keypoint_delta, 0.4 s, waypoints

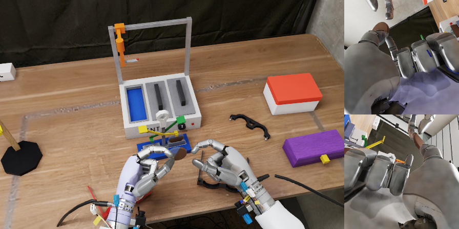R 56 682 392, -99 -17 -3, 6 -21 -98, 21, tips -61 -145 229, -57 -173 229, -30 -142 132, -9 -144 128, 10 -152 121. L -1 676 388, 95 -20 24, -20 20 96, 2, tips -48 166 209, -49 178 212, -25 158 120, -4 160 116, 15 165 107. Camera 885, 0 79 61, 100 0 0

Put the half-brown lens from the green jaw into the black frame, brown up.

R495479509497509491502513482 L501500500500500496498502504t500500500
